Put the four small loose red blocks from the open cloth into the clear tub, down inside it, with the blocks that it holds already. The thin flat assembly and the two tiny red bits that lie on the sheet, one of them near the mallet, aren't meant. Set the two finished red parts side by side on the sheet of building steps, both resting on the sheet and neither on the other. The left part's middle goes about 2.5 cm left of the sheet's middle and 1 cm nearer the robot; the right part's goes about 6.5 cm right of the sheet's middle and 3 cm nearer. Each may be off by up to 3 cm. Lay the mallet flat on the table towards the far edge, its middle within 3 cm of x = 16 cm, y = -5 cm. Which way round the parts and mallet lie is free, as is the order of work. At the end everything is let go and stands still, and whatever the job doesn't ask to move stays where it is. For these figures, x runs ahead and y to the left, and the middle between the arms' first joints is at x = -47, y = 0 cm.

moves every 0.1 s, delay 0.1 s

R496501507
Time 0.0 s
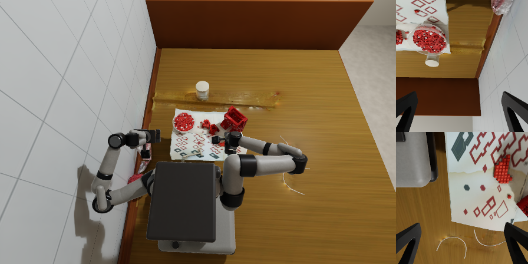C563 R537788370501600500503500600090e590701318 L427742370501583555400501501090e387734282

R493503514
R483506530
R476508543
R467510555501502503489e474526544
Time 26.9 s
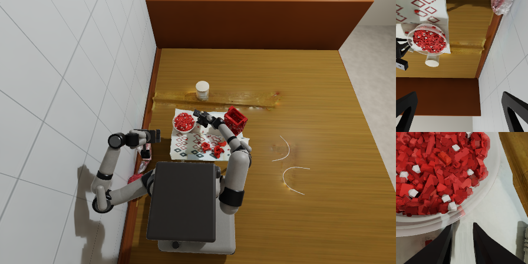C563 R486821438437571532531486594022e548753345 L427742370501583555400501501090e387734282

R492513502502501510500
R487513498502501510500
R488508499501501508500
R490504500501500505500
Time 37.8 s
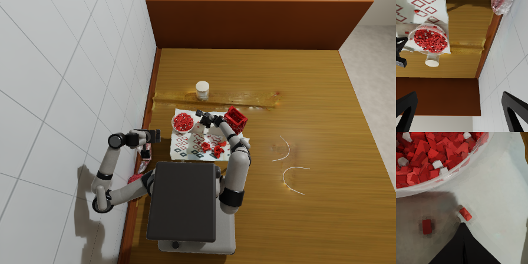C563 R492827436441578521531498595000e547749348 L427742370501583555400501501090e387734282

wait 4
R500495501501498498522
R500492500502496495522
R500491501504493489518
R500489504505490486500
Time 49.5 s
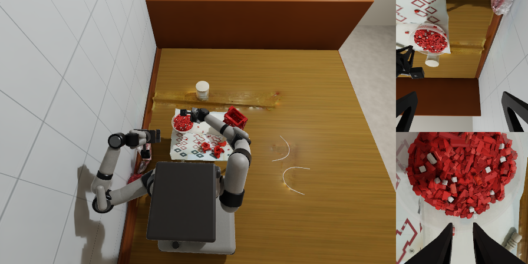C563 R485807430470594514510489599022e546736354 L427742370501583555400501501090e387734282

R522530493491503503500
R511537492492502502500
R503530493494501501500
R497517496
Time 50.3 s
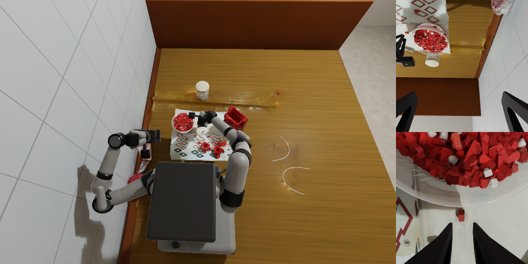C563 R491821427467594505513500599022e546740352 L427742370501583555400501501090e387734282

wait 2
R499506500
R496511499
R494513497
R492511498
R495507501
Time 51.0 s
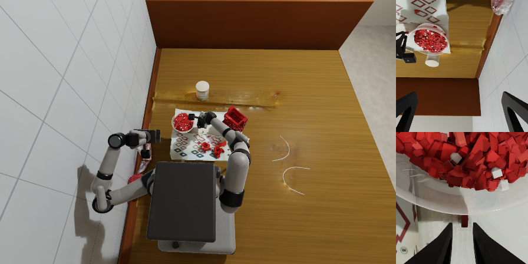C563 R489825427467594504513501599022e544741352 L427742370501583555400501501090e387734282

R496505501
R497504500
R498503500
R499502500501501500495
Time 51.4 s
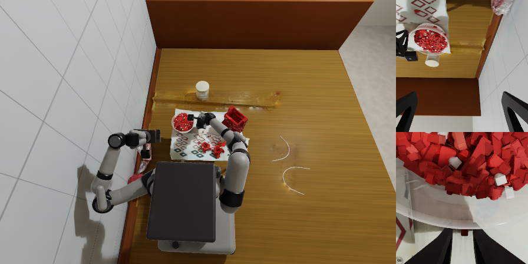C563 R489827427467594504513501599022e542742353 L427742370501583555400501501090e387734282

R499501501501501500495
R499500500500500501493
R499500499500500501493
R499500499500500500494
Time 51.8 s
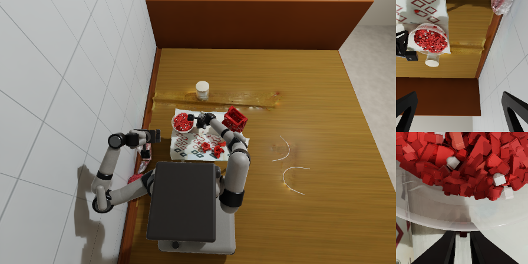C563 R489827427466594505513500599011e542742353 L427742370501583555400501501090e387734282

R499500499500500500495
R499500499500500500495
R500500499500500500495
R499500500500500500495
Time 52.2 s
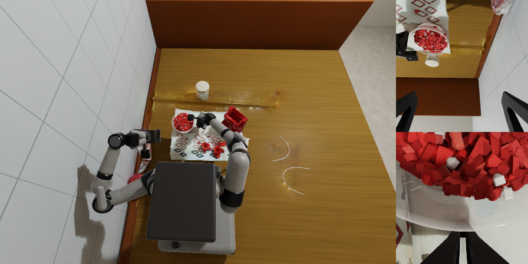C563 R488827427466594505513500599006e543742352 L427742370501583555400501501090e387734282

R499499500500500500495
R500500500500500500506
hold
R502494500
R504488500
R509473499
R514460501502500498500
R507454503503500497500
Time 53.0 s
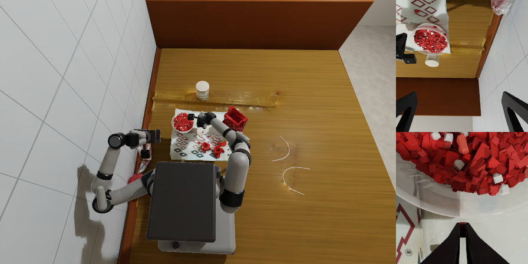C563 R490818426467594506514499599006e547740352 L427742370501583555400501501090e387734282

R498456502503500496500
R478470499502500497500
R462481499502500497500
R448499499503499497500
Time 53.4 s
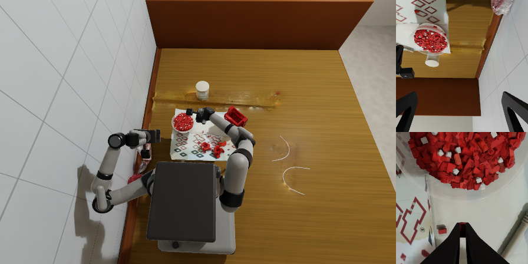C563 R484806426471595509515496599006e546735354 L427742370501583555400501501090e387734282

R445512499503499497500
R458522500503500498500
R471528498501499498500
R486524499
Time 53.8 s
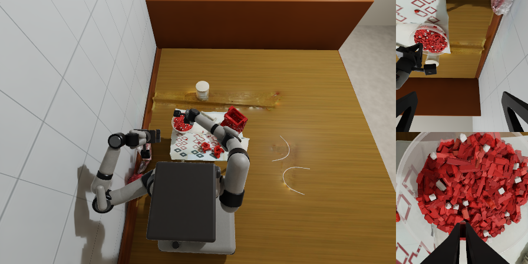C563 R467813426475596512514492599006e532737356 L427742370501583555400501501090e387734282

R494516500
R497505503501500501517
R498501503501500500517
R498500501501500500512
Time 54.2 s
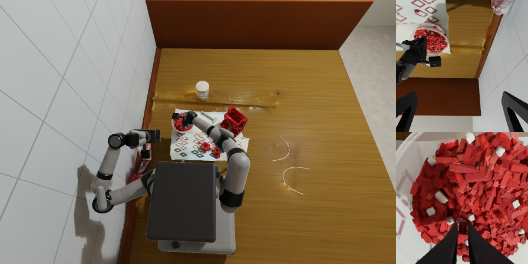C563 R466818426476596511514492599020e527738356 L427742370501583555400501501090e387734282

hold
hold
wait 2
R502492501
R504485500
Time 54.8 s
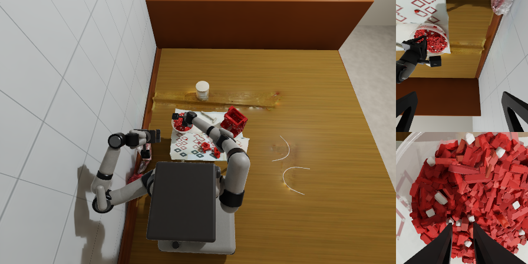C563 R466817427476596512514491599022e529738356 L427742370501583555400501501090e387734282

R517472497499498499500
R531463495498496498500
R554470492497494496508
R570483488496492494508
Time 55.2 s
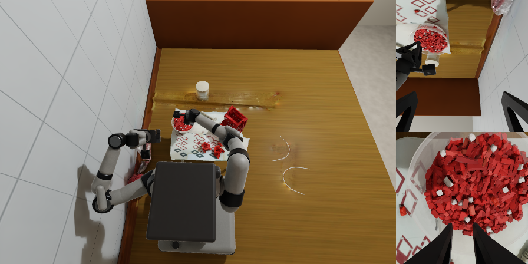C563 R475804424476597510508492599025e540734355 L427742370501583555400501501090e387734282

R570508486495493494505
R560523488496494495500
R536535489496494497500
R517542490496495498500
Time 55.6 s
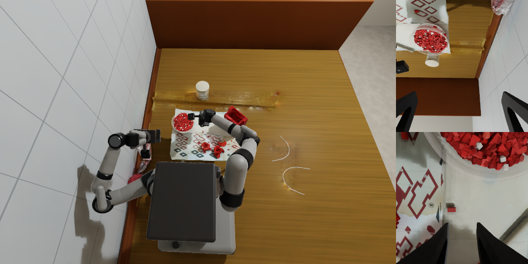C563 R498810420482598503498496600029e554730352 L427742370501583555400501501090e387734282

R506535494497497499500
R501524495
R497509498
R497502499
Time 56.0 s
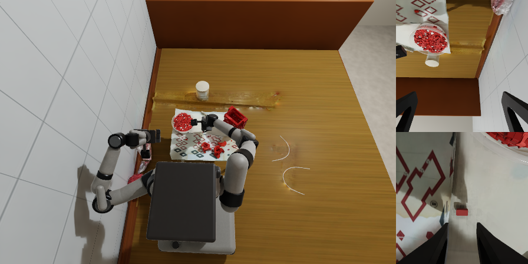C563 R499821417483598499496500600029e554734351 L427742370501583555400501501090e387734282

hold
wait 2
R498505500
R497510500
R497514498
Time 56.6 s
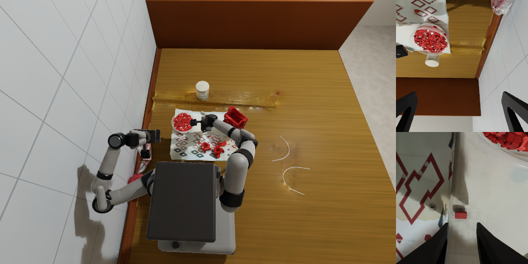C563 R498823418483599499495500600029e553735351 L427742370501583555400501501090e387734282

R497513499
R498508500
R498506500
R499504500
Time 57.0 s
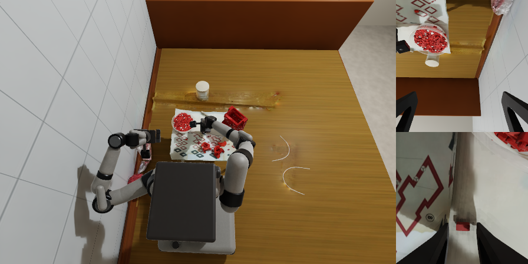C563 R498826417483598499495500600029e551737351 L427742370501583555400501501090e387734282

R500503500
R500502500500500499495
R500502501500500499495
R500501500500500500493
